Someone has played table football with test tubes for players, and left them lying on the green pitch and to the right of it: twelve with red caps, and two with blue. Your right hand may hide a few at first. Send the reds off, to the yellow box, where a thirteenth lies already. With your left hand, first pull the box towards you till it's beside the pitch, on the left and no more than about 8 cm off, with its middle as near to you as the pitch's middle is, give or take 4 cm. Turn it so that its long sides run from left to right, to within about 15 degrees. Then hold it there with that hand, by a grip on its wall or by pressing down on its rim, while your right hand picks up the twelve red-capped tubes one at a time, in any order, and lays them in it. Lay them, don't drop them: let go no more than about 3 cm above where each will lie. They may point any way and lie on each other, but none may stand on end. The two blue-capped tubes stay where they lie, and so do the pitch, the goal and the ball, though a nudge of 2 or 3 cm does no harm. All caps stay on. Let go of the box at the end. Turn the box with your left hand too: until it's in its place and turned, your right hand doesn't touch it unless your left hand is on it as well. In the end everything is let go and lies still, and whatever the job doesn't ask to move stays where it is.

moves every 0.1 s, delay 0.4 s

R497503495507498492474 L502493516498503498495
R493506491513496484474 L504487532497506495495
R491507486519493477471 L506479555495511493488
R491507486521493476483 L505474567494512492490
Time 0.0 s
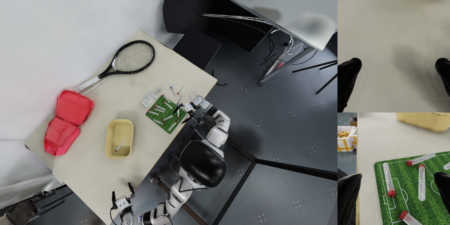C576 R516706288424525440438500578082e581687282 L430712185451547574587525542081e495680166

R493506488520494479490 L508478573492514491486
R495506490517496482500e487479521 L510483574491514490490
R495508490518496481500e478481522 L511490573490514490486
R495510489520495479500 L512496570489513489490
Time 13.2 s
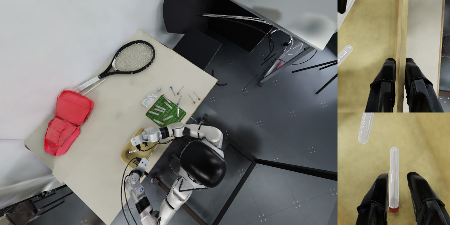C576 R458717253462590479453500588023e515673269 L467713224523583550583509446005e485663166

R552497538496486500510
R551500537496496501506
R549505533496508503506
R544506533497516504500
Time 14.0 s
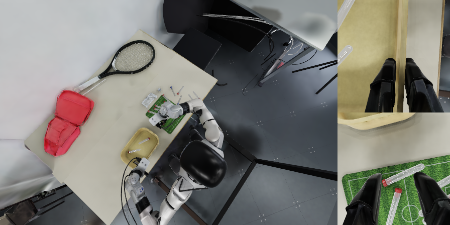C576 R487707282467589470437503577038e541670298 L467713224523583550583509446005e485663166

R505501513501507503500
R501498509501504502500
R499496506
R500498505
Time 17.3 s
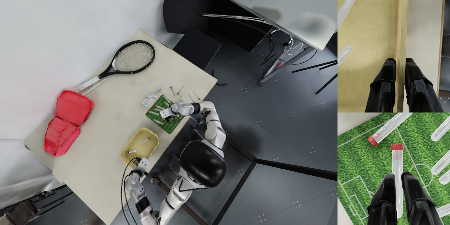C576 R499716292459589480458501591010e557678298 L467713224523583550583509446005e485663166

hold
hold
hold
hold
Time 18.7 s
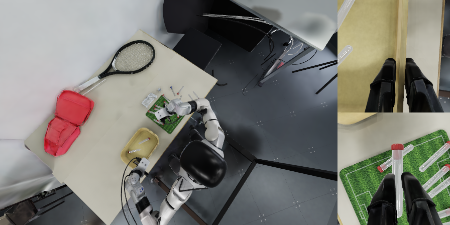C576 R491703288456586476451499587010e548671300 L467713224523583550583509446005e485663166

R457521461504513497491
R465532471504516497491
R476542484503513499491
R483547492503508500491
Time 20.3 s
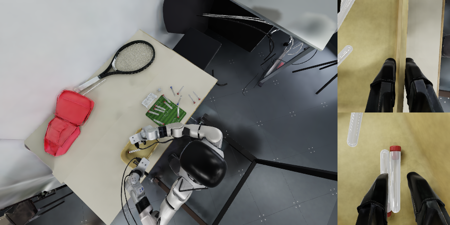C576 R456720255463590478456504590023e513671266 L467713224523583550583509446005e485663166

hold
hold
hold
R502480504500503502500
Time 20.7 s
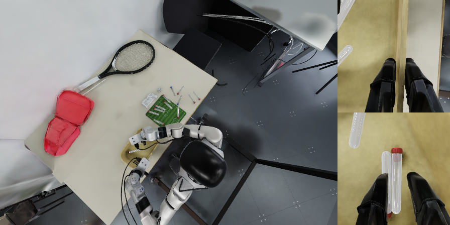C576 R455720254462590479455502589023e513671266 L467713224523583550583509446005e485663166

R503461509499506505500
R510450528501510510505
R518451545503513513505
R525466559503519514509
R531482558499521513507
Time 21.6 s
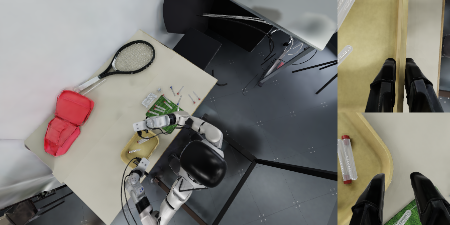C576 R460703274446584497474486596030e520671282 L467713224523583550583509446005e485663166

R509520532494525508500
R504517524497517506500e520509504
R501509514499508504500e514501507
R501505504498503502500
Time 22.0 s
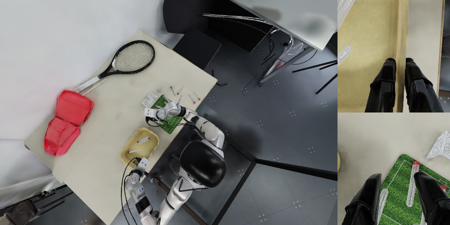C576 R470706293439578513512493599038e533681288 L467713224523583550583509446005e485663166

R500502497
R502502499
R502502500
R502501500
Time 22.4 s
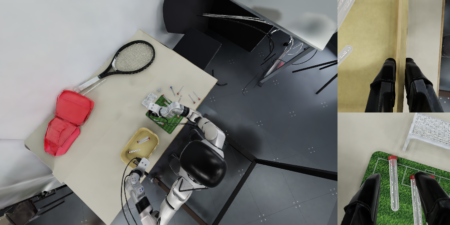C576 R473713302438574525536499593039e540686288 L467713224523583550583509446005e485663166

hold
hold
hold
hold
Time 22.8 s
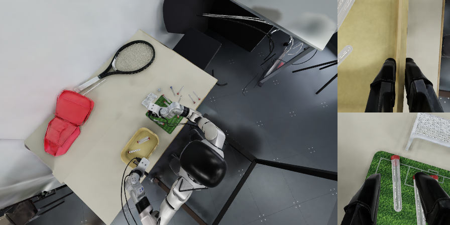C576 R473713302437574524536500593039e540687288 L467713224523583550583509446005e485663166

hold
hold
R501509501498498494490
R501518501497496489490
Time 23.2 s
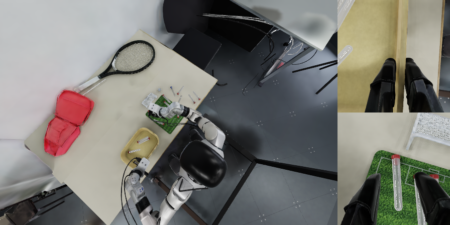C576 R473713302437574523536501593039e540686288 L467713224523583550583509446005e485663166

R500524502496497486494
R499527503497499487500
R499521503498500491500
R498514501499500494500
R498507500500500497491
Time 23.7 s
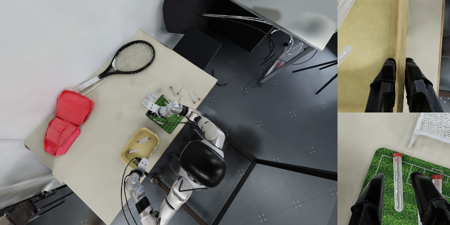C576 R473716301442579519533502594031e538684289 L467713224523583550583509446005e485663166

R498503500501500499491
R498500500501500500474
R498500499501499500478
R499500499501499500491
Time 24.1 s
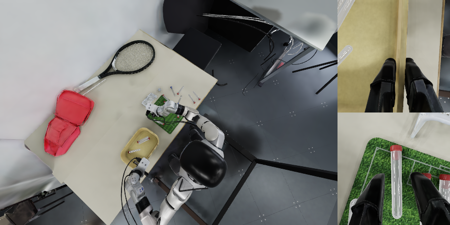C576 R473722302450585516533502594028e535682289 L467713224523583550583509446005e485663166

R499499500501500500491
R500494499501500501491e503497504
R501488499501500503491e506498506
R501479497501499508491
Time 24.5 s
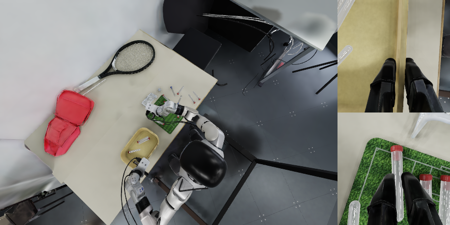C576 R473723302451585516533501594010e535681289 L467713224523583550583509446005e485663166

R501472496503499512491
R502473498503500513491
R501475498503500513491
R500483500502500508491
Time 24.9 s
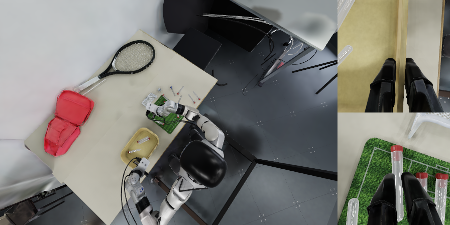C576 R473721302449584518533500594010e536681290 L467713224523583550583509446005e485663166

R499490501501500505491
R500496502
R500497502
hold
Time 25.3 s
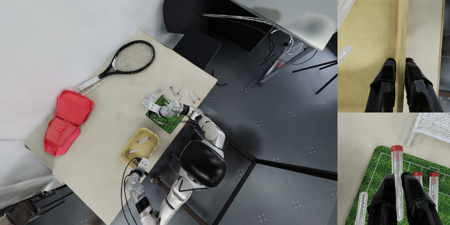C576 R474713301439576521532500595010e541684290 L467713224523583550583509446005e485663166

hold
hold
hold
hold
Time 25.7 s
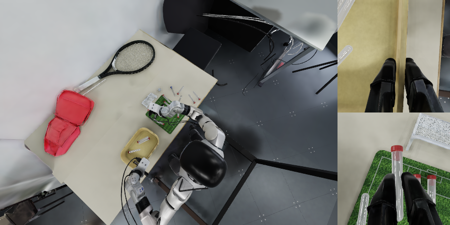C576 R474712302437574522532500595010e542684291 L467713224523583550583509446005e485663166

hold
R495487486499493498491
R489474473499486496491
R481472450499476494491
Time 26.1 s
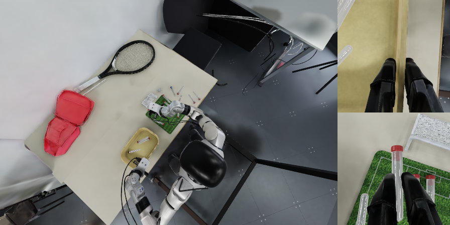C576 R474711302437574522533500595010e541684291 L467713224523583550583509446005e485663166

R478480434499470491491
R477493426500467490491e462466490
R477502424501467489491e463462485
R478517429502470489491
R478526435503472491491
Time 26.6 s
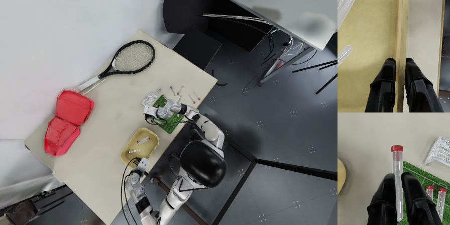C576 R469703294435575512519500598010e535679291 L467713224523583550583509446005e485663166

R482540457504479493491
R486549472504485495491
R490544489504491498491
R493533499504495500491
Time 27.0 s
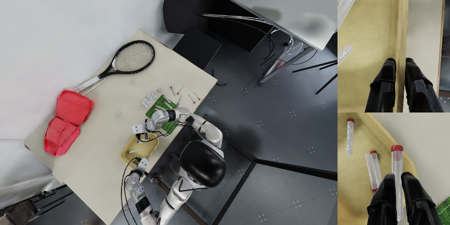C576 R458700262445581482472502596010e520666284 L467713224523583550583509446005e485663166

R496520505504499501514
R498512504503500500514
R499504503502500500511
R499503503
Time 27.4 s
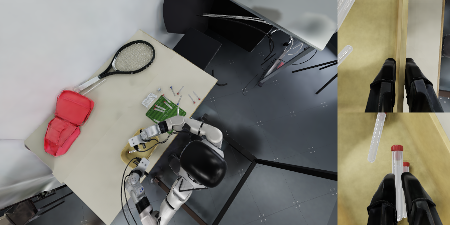C576 R454714250454585473455504589010e513665274 L467713224523583550583509446005e485663166

R499501502
R499501503
hold
hold
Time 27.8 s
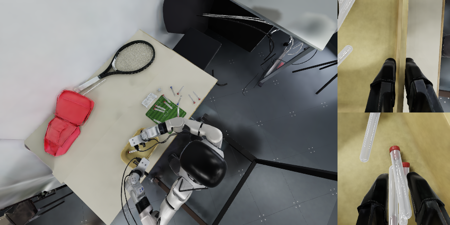C576 R453719250454585474454503589022e513667272 L467713224523583550583509446005e485663166

hold
hold
hold
hold
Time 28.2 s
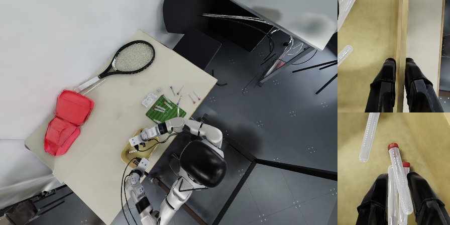C576 R453719251454585474454502589023e513667272 L467713224523583550583509446005e485663166

hold
R502481504497503506500
R504463507494507512500
R516450519490511519506
R524446528489512523506
R536459541492521521510
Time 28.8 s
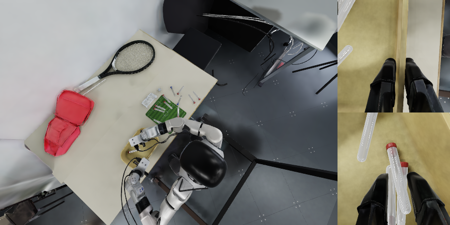C576 R453718252453585476455500589023e515668274 L467713224523583550583509446005e485663166

R542472542495528518507
R546488537497535511507
R544495538500540508500
R538505530499537502500
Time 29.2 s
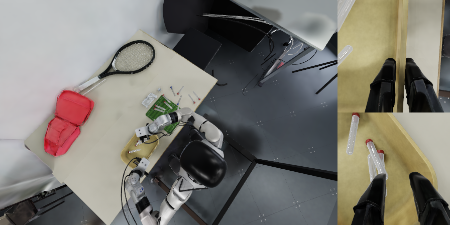C576 R460707264434573481471499596029e527675287 L467713224523583550583509446005e485663166

R534513527499534499500
R524517518498524496500e516517483
R517519512497516494500
R508511508499508496500
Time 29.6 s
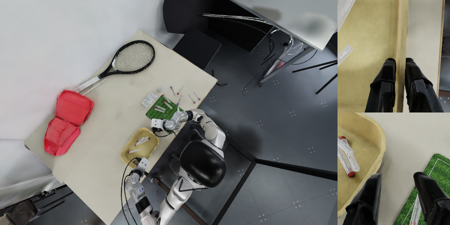C576 R476706277425565511514499599037e546688289 L467713224523583550583509446005e485663166

R506507505500504498500
R504503501
R503503500
R502501499
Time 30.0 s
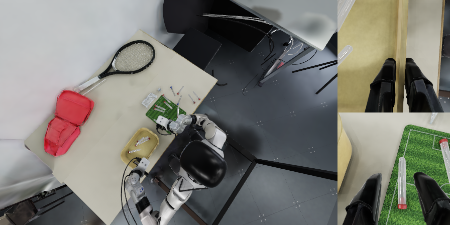C576 R484711283433568529540500592037e552694283 L467713224523583550583509446005e485663166

R502502499
R502501499
hold
hold
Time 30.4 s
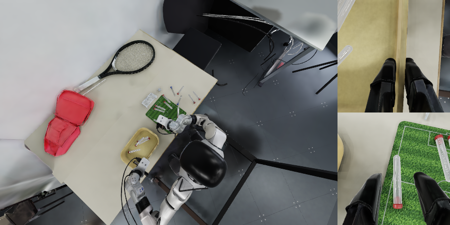C576 R484712284434569531542500591037e552694283 L467713224523583550583509446005e485663166

hold
hold
R499509503496501492492
R497518505493501485492
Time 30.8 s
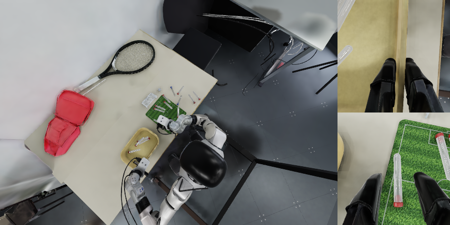C576 R485712284434569531542500591037e552694283 L467713224523583550583509446005e485663166

R496525504491500482495
R498527501492500484500
R499520499494500489500
R499513498496499493500
R498506497498498496491
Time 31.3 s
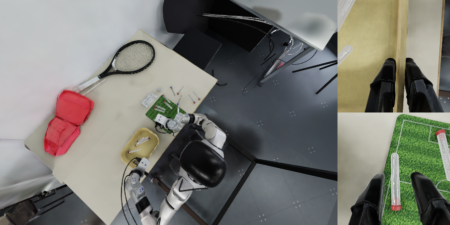C576 R484715285441576528543500590031e549693284 L467713224523583550583509446005e485663166

R498503497499498498491
R498501496499499499474
R499500497499499500478e497503494
R499499498499499500491
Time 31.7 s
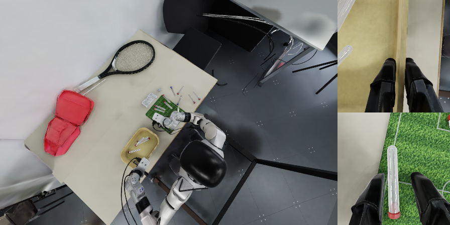C576 R483722287452584524544499590028e545691285 L467713224523583550583509446005e485663166

R499499500500500500491
R501494501501500502491
R501488499502500504491
R502478498504499510491
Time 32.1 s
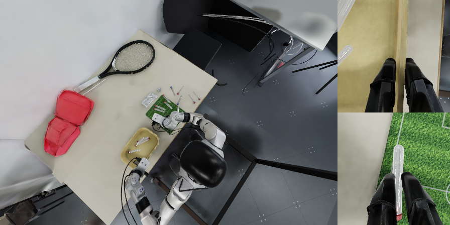C576 R483722285452585522543500590010e544692284 L467713224523583550583509446005e485663166

R503473497505500514491
R502473498506500517491
R500475499507500517491
R500484501505500511491
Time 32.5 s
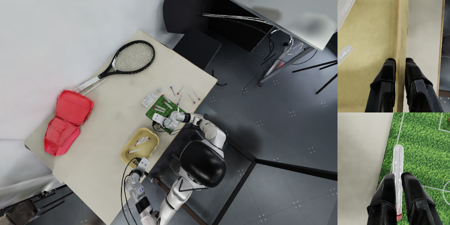C576 R484720286450583524543499590010e545692283 L467713224523583550583509446005e485663166

R499491501503500505491
R499497501
hold
hold
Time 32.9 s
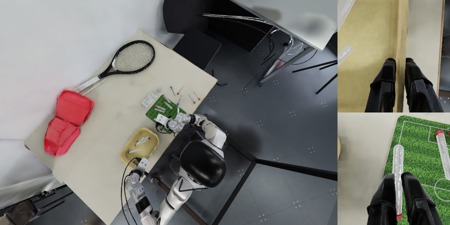C576 R485712285437572529542500591010e550694282 L467713224523583550583509446005e485663166

hold
R494483495503494508491
R488466490506488515491
R469460473505476516491
R455464460503468511491
R448484451500462499491
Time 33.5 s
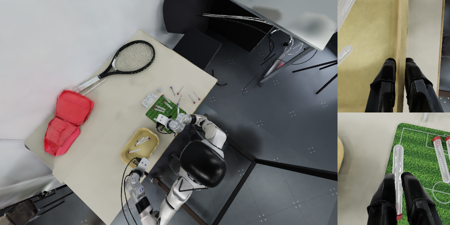C576 R484710285434569530542500591010e550694283 L467713224523583550583509446005e485663166

R450503449500460490491
R458525456502463482491
R464539463505465477491
R476552477507475475491
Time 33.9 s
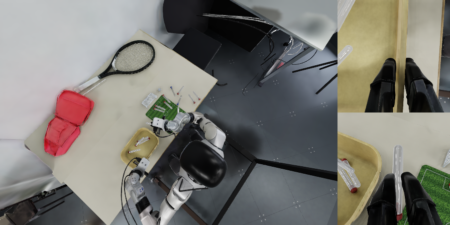C576 R471696275416554510512500599010e542688286 L467713224523583550583509446005e485663166

R484557489510483476491
R494551500509492481491
R496538507508497486491
R498522510505501493514
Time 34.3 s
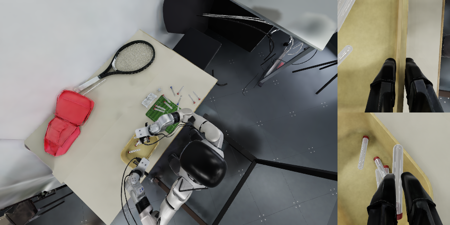C576 R455701258432569475465500594010e524674285 L467713224523583550583509446005e485663166

R498510507503501498514
R502506505501501498511
R501504504
R501504504
